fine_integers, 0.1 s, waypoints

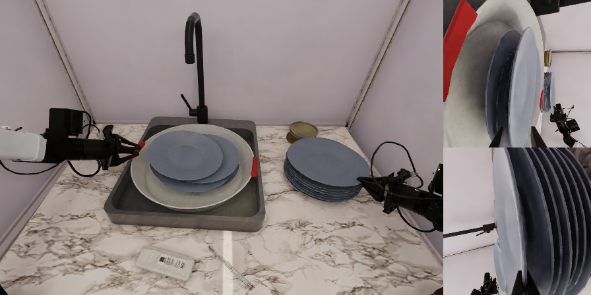R 343 -406 95, 80 49 -34, -30 -16 -94, 3. L 425 255 125, 49 -75 -43, 14 -42 90, 24. Camera -79 1 563, 77 -1 -64, 0 -100 2
34305,-40581,9463,-17142,9881,-6651,289,42543,25487,12452,19902,4733,4368,2399

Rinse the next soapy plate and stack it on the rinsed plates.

34317,-40840,8610,-17049,9966,-6974,0,41960,25383,11995,19989,5031,3793,2414
